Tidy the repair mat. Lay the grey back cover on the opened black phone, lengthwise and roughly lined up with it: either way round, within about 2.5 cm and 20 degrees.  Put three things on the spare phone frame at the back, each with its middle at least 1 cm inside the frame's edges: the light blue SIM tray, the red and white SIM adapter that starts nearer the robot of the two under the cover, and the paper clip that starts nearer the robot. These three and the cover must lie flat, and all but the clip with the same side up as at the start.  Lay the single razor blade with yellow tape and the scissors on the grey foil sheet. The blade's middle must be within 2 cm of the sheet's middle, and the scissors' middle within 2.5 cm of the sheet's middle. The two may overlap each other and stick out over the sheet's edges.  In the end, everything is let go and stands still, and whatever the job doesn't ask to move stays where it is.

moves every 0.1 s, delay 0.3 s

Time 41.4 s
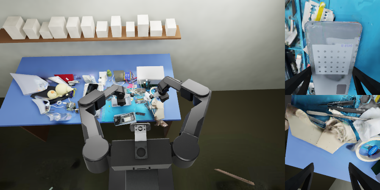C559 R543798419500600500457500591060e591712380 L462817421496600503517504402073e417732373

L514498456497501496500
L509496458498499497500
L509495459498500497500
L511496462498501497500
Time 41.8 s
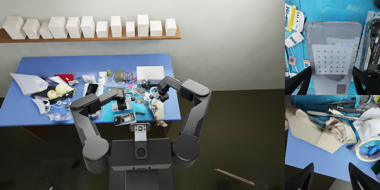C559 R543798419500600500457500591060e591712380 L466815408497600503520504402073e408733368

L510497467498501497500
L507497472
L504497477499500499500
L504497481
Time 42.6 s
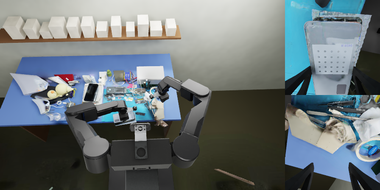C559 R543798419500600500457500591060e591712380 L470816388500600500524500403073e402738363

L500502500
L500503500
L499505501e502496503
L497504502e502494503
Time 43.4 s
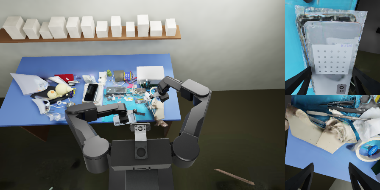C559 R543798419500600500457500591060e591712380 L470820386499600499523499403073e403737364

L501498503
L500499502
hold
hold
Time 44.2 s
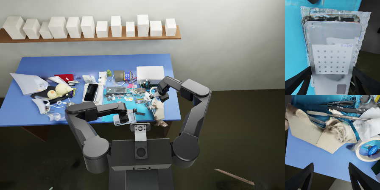C559 R543798419500600500457500591060e591712380 L470819387500600500523500403077e403737364

L499500500
hold
L499492502500495500500
L498484505500491500500
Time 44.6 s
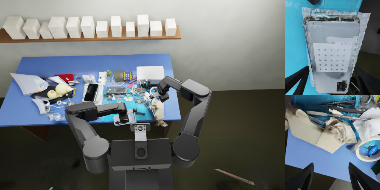C559 R543798419500600500457500591060e591712380 L470819387500600500523500403083e403736364

L496479518500478499495
L492476528501465498495
L487485538502461499492
L484496540500460499492e504501502
L482503544500458500492e510503506
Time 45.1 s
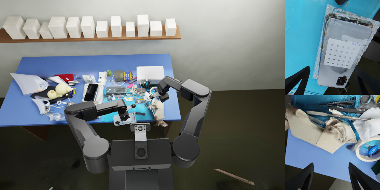C559 R543798419500600500457500591060e591712380 L468812394499600500555500416078e402736364

L484503546500460502492
L489500545500460500492
L486502545500459500492
L492512534500471499492
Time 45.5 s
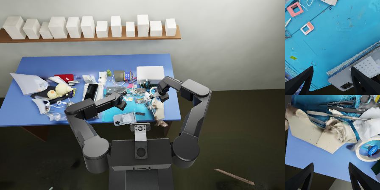C559 R543798419500600500457500591060e591712380 L459811411499600500593501463064e404736365

L499523523500482500492
L503526507498491500492
L505523500498497500492
L501512499499499500494
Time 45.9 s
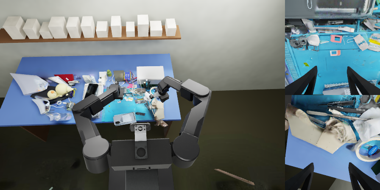C559 R543798419500600500457500591060e591712380 L456813426499600502600501505050e411739368

L500506499e502499502
L501503499e501498501
L499502499
hold
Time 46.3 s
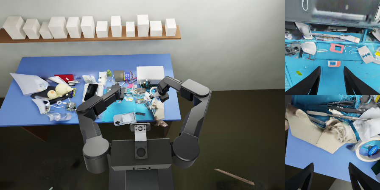C559 R543798419500600500457500591060e591712380 L457818426501600500600499509041e416742369

hold
L501504500
L501507499
L501509498
L501509497
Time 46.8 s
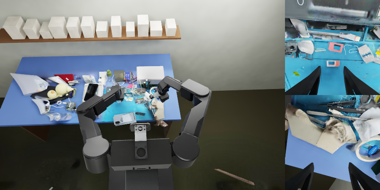C559 R543798419500600500457500591060e591712380 L457819426500600500600500508041e416742369

L501510496
L501511495
L501510496
L500508496
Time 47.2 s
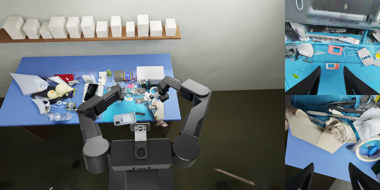C559 R543798419500600500457500591060e591712380 L457820426500600501600500508041e416743370

L500506497
L501505497
L501505497
L501504497
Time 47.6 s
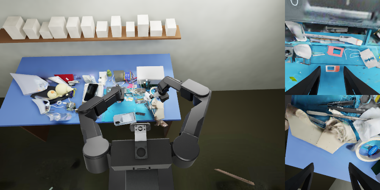C559 R543798419500600500457500591060e591712380 L457822426500600500600500508041e417744369

L501504497
L500504497
L500502498
L500502499
L500502498
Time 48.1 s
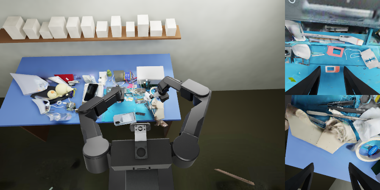C559 R543798419500600500457500591060e591712380 L457822426500600500600500508041e417744369

L500502499
L500502499
L500502499
L500502499
L500502499
L500502499
L500502499
L500502499
L500502499
L500502498
L500502499
L500502499
L500502499
L500502499
L500502499
L500502499500500500495
L500502499500500500495
L501502499500500499492
L502502498499500499492
L502502498499501500492
L503501497499501500492
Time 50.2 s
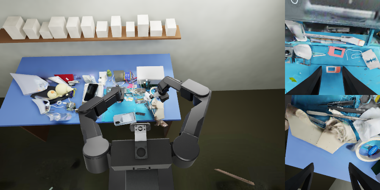C559 R543798419500600500457500591060e591712380 L457822426500600500600500509034e417744369

L504501497499501499492
L504501497499501499492
L504501497500501500492
L504501497500501500495
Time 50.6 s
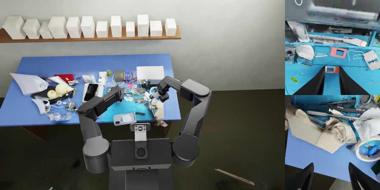C559 R543798419500600500457500591060e591712380 L456822426500600500600500509024e417744369

L505501497499501499495
L505494500500502499506
L504487503500504500500
L504474509501510500500
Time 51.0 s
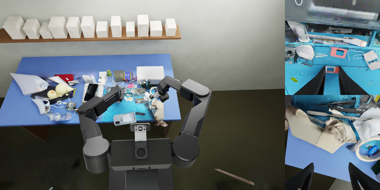C559 R543798419500600500457500591060e591712380 L456822426500600500600500509023e417744369

L503462516504514500500
L501462531506515501500
L497472538506515501500
L490487542505512503500
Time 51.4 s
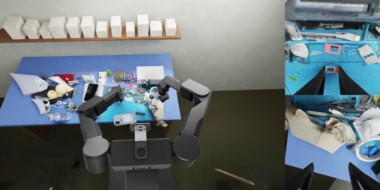C559 R543798419500600500457500591060e591712380 L459818427501600499600499496023e418741371

L492493541504510503500
L491492533503504502500
L488491531503503502500
L489493529503505502500
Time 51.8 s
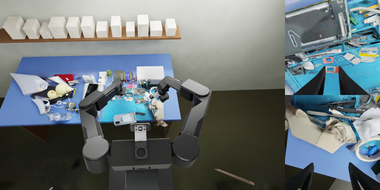C559 R543798419500600500457500591060e591712380 L461814439502600504596500471023e422735375

L489493529503502503500
L492492524503502502500
L489491520503500502500
L486494514502498502500
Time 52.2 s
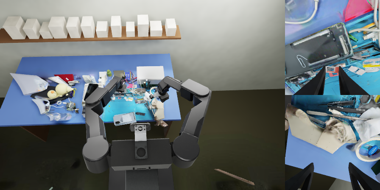C559 R543798419500600500457500591060e591712380 L461815447502600506592500461023e431734378

L488496511502498502500
L492498509502498502500
L494498507
L494497506
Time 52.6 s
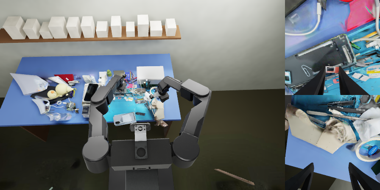C559 R543798419500600500457500591060e591712380 L460816451501600507591502460023e438733380

L492499505
L493499505
L494497504
L495495504
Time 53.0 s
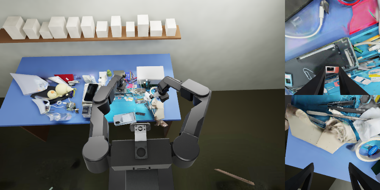C559 R543798419500600500457500591060e591712380 L460817452501600508592502460023e441734380

L494494504
L494494504
L495494504
L497494504
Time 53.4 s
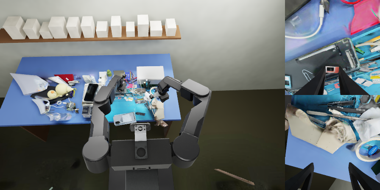C559 R543798419500600500457500591060e591712380 L459817452500600508592503460023e442734380

L498496503
L498497502
L498497502
L498497502
L498497502
L498499501
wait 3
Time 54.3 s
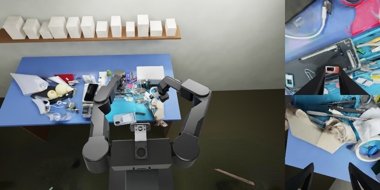C559 R543798419500600500457500591060e591712380 L459817452500600508592503461023e442733380

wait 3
L501500500500500500514
L500500500500500500511
L500500500500500500506
hold
hold
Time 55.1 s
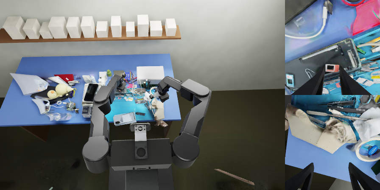C559 R543798419500600500457500591060e591712380 L459817452500600508592503461034e441733380

hold
L500492499
L500484499
L504469491
L509459482501503498500
L514465477501506496500
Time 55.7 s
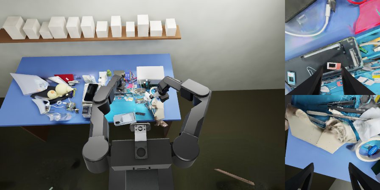C559 R543798419500600500457500591060e591712380 L457816452499600508593504462033e438733380

L518475478501505496500
L518488485500505497500
L517494493500505497500
L509497499
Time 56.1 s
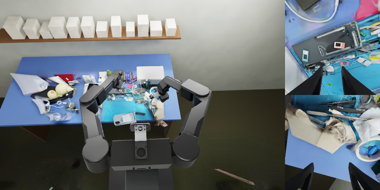C559 R543798419500600500457500591060e591712380 L454803445497600508593506464033e422728377

L508497500
L507497500
L507497500
L506498499
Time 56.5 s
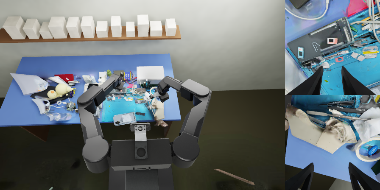C559 R543798419500600500457500591060e591712380 L456802444498600509592505461033e420728376

L505498499
L504499499
L503499500
hold
hold
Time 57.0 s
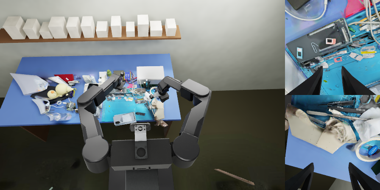C559 R543798419500600500457500591060e591712380 L457802444499600509592504461033e420728376

hold
hold
hold
hold
hold
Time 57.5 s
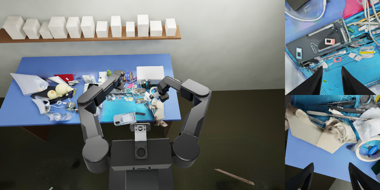C559 R543798419500600500457500591060e591712380 L458801444499600509592504461033e420728376

hold
hold
hold
hold
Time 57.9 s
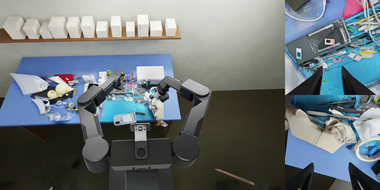C559 R543798419500600500457500591060e591712380 L458801444499600509592504460033e420728376

hold
hold
hold
hold
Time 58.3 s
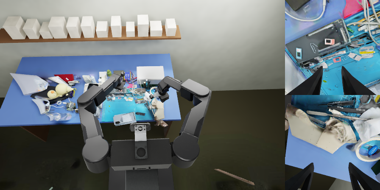C559 R543798419500600500457500591060e591712380 L458801444499600509592504460033e420728376

hold
hold
hold
hold
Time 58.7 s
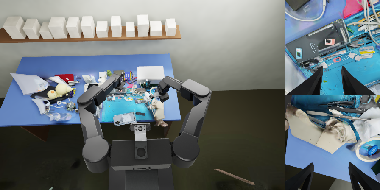C559 R543798419500600500457500591060e591712380 L458801444499600509592504460033e420728376

done
